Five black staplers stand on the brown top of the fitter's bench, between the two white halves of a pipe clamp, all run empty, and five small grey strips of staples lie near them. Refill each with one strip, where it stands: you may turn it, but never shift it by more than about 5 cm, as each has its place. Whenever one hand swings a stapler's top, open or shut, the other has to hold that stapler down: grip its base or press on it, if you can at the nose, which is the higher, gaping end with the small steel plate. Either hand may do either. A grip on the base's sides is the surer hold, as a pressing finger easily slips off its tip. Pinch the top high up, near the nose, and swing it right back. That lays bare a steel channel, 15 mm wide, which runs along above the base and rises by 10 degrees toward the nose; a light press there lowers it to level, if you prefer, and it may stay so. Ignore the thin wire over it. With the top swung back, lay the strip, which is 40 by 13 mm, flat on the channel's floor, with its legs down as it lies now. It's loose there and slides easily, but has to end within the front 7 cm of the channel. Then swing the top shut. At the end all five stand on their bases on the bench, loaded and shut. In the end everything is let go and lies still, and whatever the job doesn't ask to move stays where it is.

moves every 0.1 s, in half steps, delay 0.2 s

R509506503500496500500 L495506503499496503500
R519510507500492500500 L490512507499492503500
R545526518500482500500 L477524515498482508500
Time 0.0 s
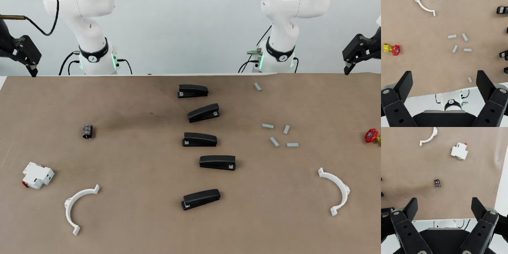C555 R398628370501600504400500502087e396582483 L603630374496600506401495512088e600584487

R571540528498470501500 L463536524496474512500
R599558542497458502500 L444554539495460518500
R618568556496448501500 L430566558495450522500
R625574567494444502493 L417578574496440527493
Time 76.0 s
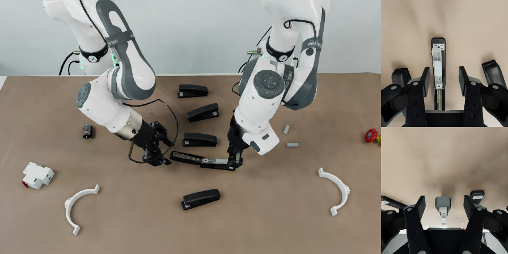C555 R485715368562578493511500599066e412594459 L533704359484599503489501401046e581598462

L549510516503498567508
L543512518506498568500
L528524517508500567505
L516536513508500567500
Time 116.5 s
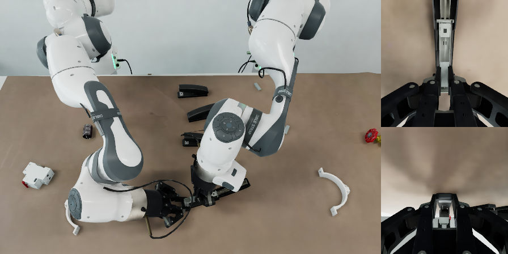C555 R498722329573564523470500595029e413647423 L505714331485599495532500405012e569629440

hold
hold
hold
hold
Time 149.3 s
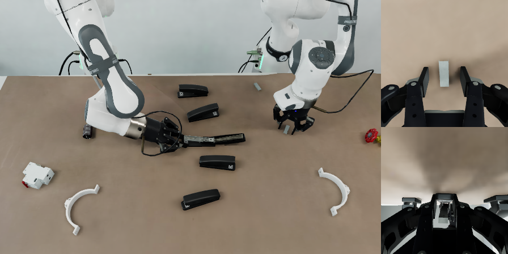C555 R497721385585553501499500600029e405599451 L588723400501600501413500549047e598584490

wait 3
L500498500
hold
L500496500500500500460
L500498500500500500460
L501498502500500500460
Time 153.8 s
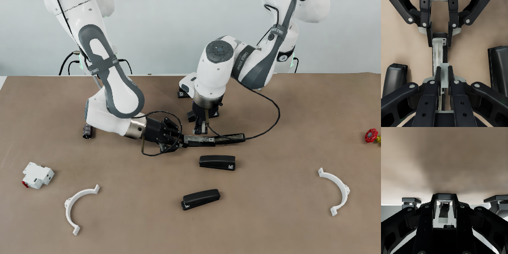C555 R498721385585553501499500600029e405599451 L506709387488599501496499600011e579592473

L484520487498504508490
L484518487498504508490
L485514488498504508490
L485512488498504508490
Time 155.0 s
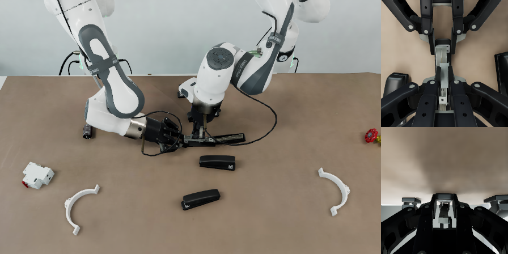C555 R498721385585553501499500600029e405599451 L504713386485599500499500600011e578594470

hold
hold
L502500503
L501500504
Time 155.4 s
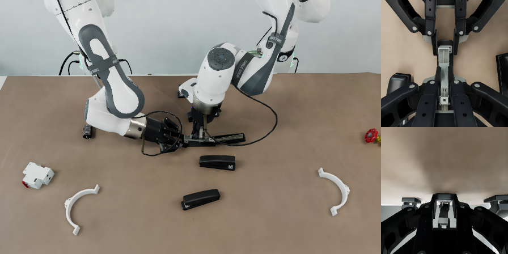C555 R498721385585553501499500600029e405599451 L504712385484599500499500600011e578594470

L502500503
L502500503
L502500503
L502500503
L502500503
hold
hold
hold
hold
L501500502
L501502502
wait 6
L501502502499500498520
L501502502499500498520
L501502502499500498520
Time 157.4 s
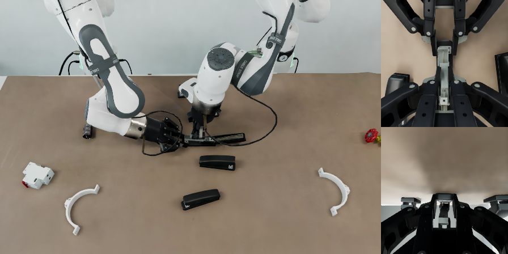C555 R498721385585553501499500600029e405599451 L504712385484599500499499600011e578594470

L501502502499500498509
hold
hold
hold
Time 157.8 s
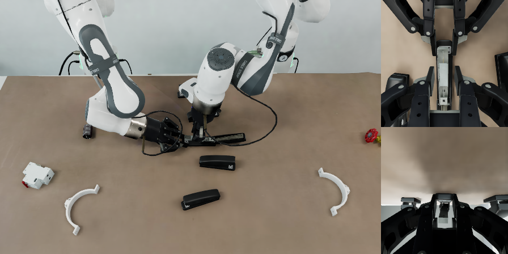C555 R498721385585553501499500600029e405599451 L504713386485599501499499600031e578594470

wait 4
L502488496
L502478496
L512456497498498501506
L522436497499498503506
L548434500500498507512
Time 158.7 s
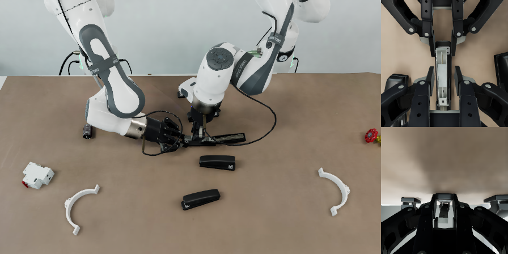C555 R498721385585553501499499600029e406599451 L503712386485599500499500600031e578594470

L573442502500498512506
L608462508503500519513
L636478514504500524508
L650488514501500528515
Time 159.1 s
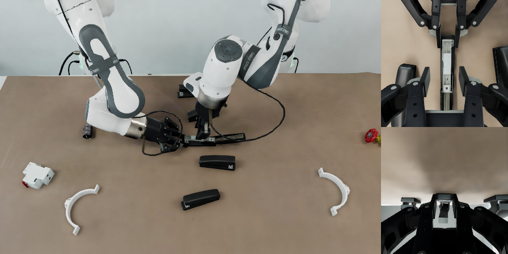C555 R498721385585553501499499600029e406599451 L508705384482598499498501600044e581591474

L652488513497500528508
L634496515495500525513
L617502514494500523505
L585522513494500520507
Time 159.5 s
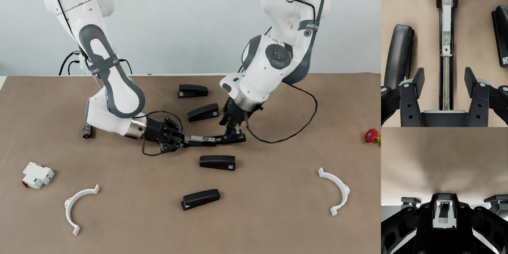C555 R498721385585553501499499600029e406599451 L532705384469595502498497600059e589587480

L561540510494500516500
L537548505496500512500
L519550500495500508500
L506540494495500508500
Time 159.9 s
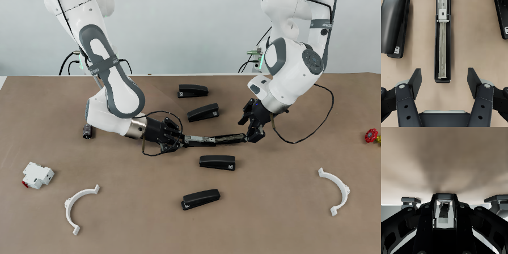C555 R498721385585553501499499600029e406599451 L544710387463593501498498600066e592586483

L502534489495500508500
L500520488496500505500
L500510488496500505500
L498502489496500505500
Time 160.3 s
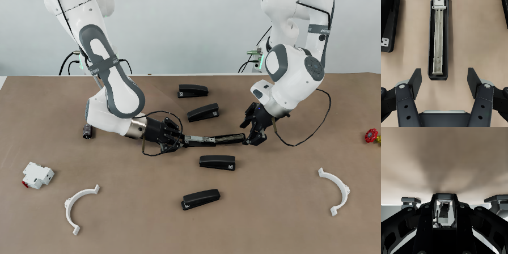C555 R498721385585553501499499600029e406599451 L545715387462592501498498600066e592587481

L498498489494500506500
L498498489494500506500
L498498489496500505500
L499500491
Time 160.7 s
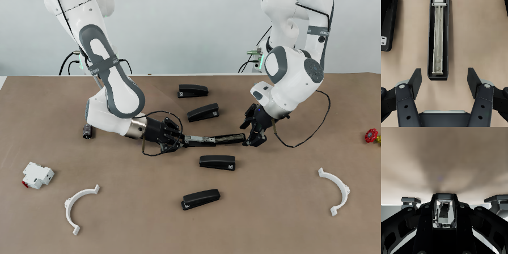C555 R498721385585553501499499600029e406599451 L546716387462592501498498600066e592587480

L501500494
L499500496
hold
hold
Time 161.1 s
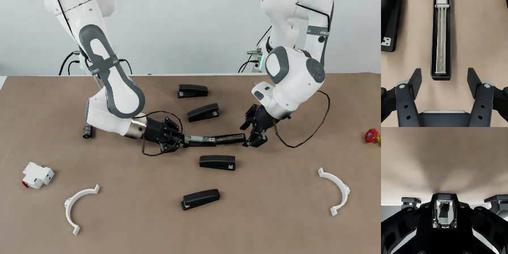C555 R498721385585553501499499600029e406599451 L546716386460592500498499600066e592587480

hold
hold
hold
hold
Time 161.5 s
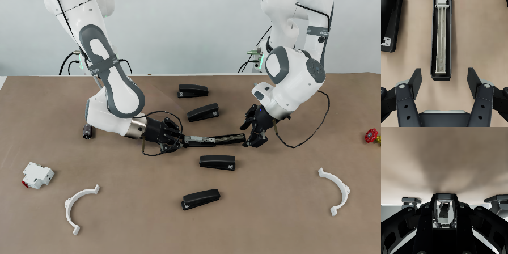C555 R498721385585553501499500600029e405599451 L545716386460592500498500600066e592587480

L499500498500500500460
L499500498500500500460
L499500498500500500460
L499500498500500500460
L499500498500500500466
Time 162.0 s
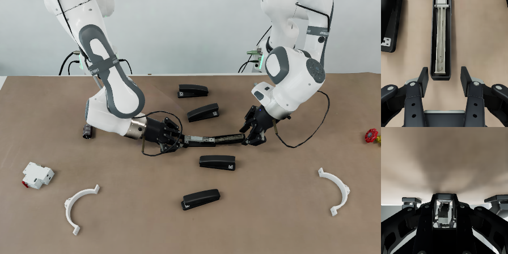C555 R498721385585553501499500600029e405599451 L545716386460592500498500600034e592587480

L498500504501502502474
L498500504501502502474
L498500504501502502474
L498500504
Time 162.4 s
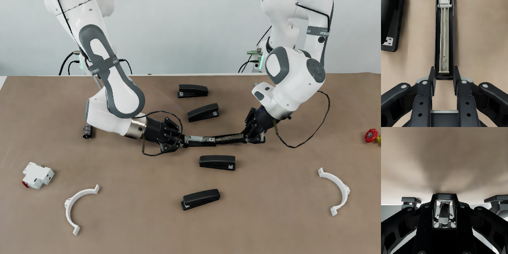C555 R498721385585553501499500600029e405599451 L546716386460592499498500600026e592587479

L498500504
L498500504
L498500504
L497492502501502490490
L496482501501500480490
L494464502503500465490
L491448501503500453490
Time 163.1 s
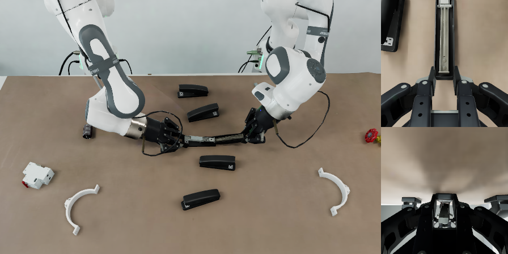C555 R498721385585553501499500600029e405599451 L546716386461592499498500600026e592587480

L485432503500498450490
L479420504499496448490
L467414505498496463490
L456410505496496479490
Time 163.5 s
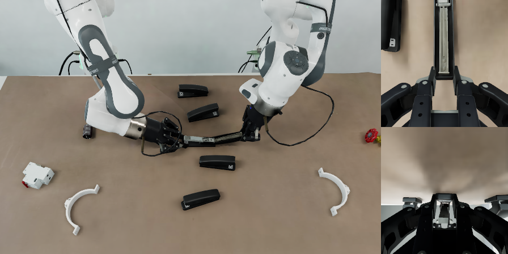C555 R498721384585553501499500600029e405599451 L544710385484599502500498600026e590587481

L443412504496496491490
L436418504496494493490
L427428505494494494490
L422436505494494494490
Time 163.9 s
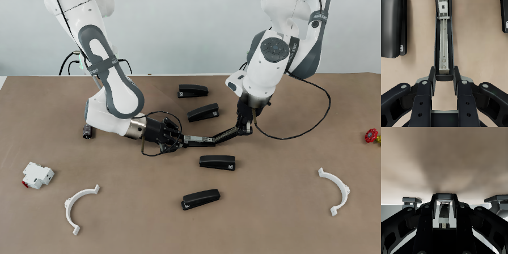C555 R498721385585553501499500600029e405599451 L539702385491600503501497600027e589586482

L417448504494494494490
L414458504496494493490
L410470501497494495490
L405482498497494495490
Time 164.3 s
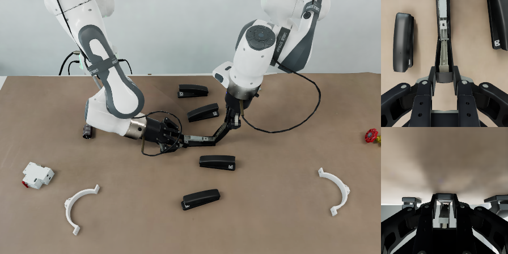C555 R498721385585553501499500600029e405599451 L527694385491600502501498600027e587587482

L404496496498494497490
L403506494498494497490
L406518495498494497490
L407528496496492498490
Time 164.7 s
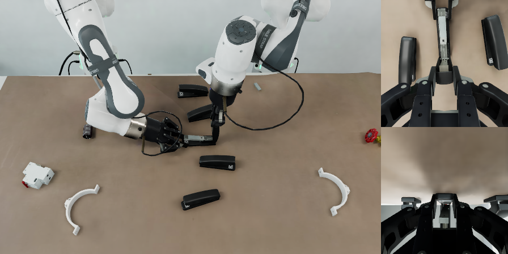C555 R498721385585553501499500600029e405599451 L515693385491600502501498600026e584588479

L411540496496492498490
L414548496496492498490
L420558495494494499490
L427562495494494499490
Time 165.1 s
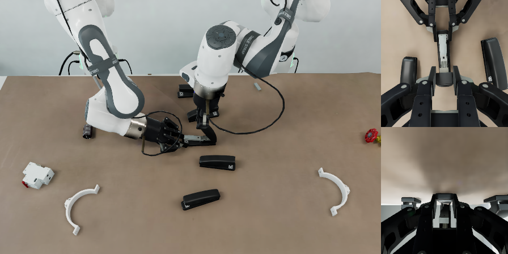C555 R498721385585553501499500600029e405599451 L505697385490599503501497600026e580592474

L445552496494494499490
L459548496494494499490
L472544497493496497490
L481536496493496497490
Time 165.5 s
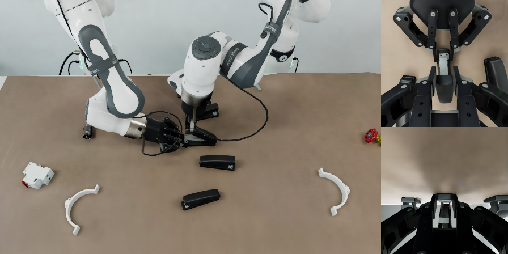C555 R498721385585553501499500600029e405599451 L497704385489599503500497600026e577595469

L486534497492496495490
L491532497494494494490
L492528495494494494490
R498498497 L493528497494494494490
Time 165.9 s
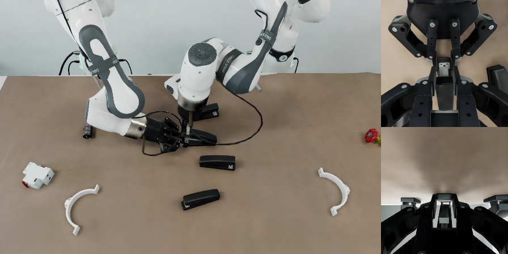C555 R498721385585553501499499600029e405599451 L494708385488599503501497600026e575597467

R497498495 L495528496494494494490
R497500495 L495528496494494494490
R497500495 L495528496494496494490
R497500495 L497528495493496493490
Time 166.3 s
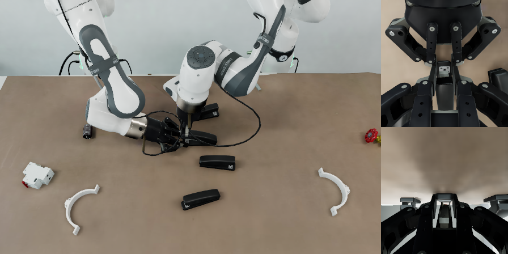C555 R498721385585553501499499600029e405599451 L494710385487599503500497600026e575598466

R497500495 L497526495493496493490
R497500495 L498522497493494493490
R495500496 L499520496494494494490
R496500498 L501516497494494494490
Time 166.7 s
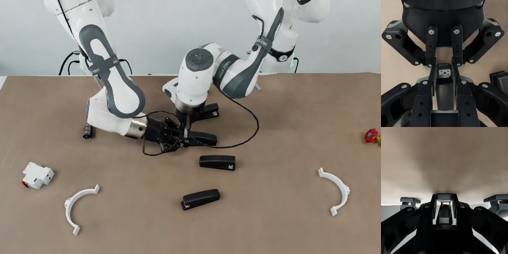C555 R498721385585553501499499600029e406599451 L493712385488599503501497600026e574598465

R496500498 L501514497494494494490
R496500498 L502514496494494494490
R496500498 L502514496494494494490
L503512498494494494490
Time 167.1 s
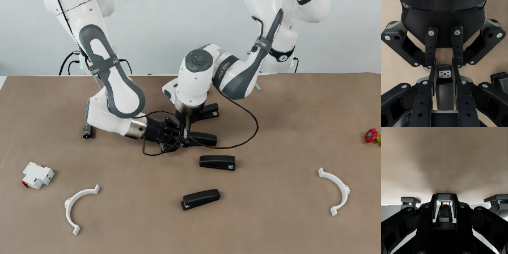C555 R498721385585553501499499600029e405599451 L493712385488599503500497600025e574599465

L504510499497496495490
L506510501498496497490
L506510501498496497490
L506510501498496497490
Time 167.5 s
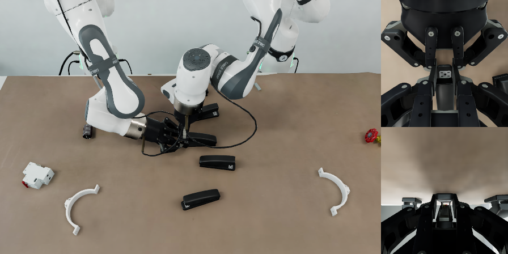C555 R498721385585553501499499600029e405599451 L492712385488599501500499600025e574599465

R500498500498500501529 L503504501498496497533
R500500500498500501529 L499496498498496497533
R488494500498500501529 L502488499498496497533
R480488506500500500521 L503478498498496497523
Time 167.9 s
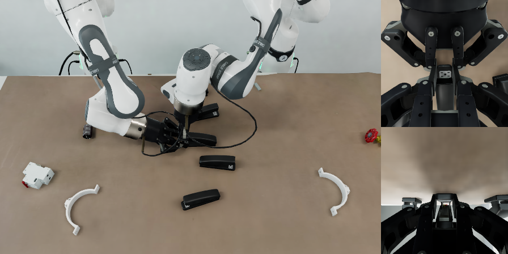C555 R497721384585553500500500600037e405598451 L492713385489599501500499600035e573599465

R458472516502498499508 L512454500498496497511
R438456522 L519430500498496497500
R438430533503496498500 L523416514497494495500
R442410543506494498500 L526408529497494495500
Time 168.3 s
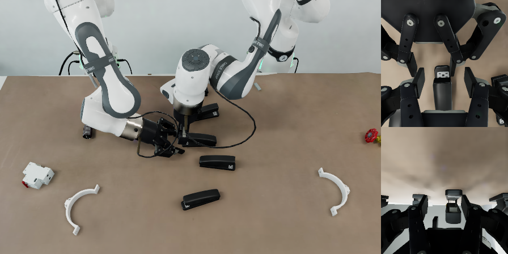C555 R493718380585553497502503600058e404596454 L492712385489599502500498600058e574598465

R459412570507494500500 L522422555497494492500
R470422593507492503500 L519438581497492492500
R476454631508490505500 L516458609498492489500
R475482660508488505500 L518470629497490488500
